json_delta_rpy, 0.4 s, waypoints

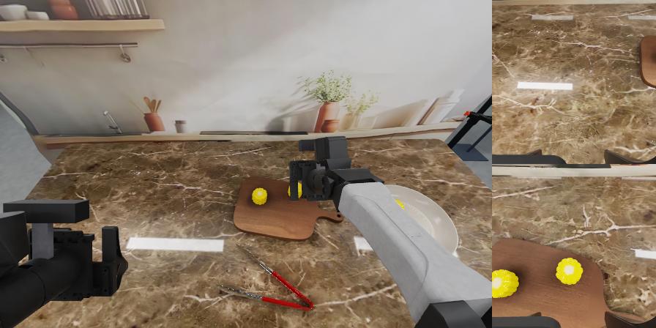R 530 -181 108, 67 3 -74, 5 -100 0, 74. L 297 252 204, 70 0 -71, 0 -100 0, 74. Camera 160 -7 625, 69 0 -73, 0 -100 0

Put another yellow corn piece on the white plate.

{"right": {"position": {"x": -5.6, "y": 99.1, "z": -3.8}, "rotation": {"roll": 0.0, "pitch": 1.4, "yaw": 11.7}}, "left": {"rotation": {"roll": 0.0, "pitch": -0.1, "yaw": 0.0}}}
